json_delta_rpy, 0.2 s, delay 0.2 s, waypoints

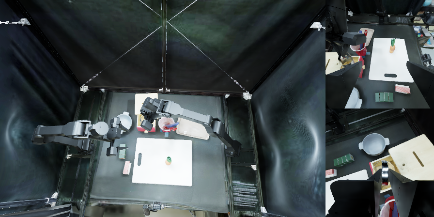R 162 79 198, 13 56 -82, 93 -35 -9, 10. L 2 162 295, 1 -77 -64, -100 -1 0, 85. Camera -228 -34 1250, 39 1 -92, 2 -100 -1

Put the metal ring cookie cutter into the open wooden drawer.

{"right": {"position": {"x": 6.7, "y": 5.3, "z": -0.1}, "rotation": {"roll": 0.3, "pitch": -0.3, "yaw": -0.1}, "grip": 0.00}, "left": {"position": {"x": 0.1, "y": -0.2, "z": 0.1}, "rotation": {"roll": 0.1, "pitch": 0.1, "yaw": 0.0}}}
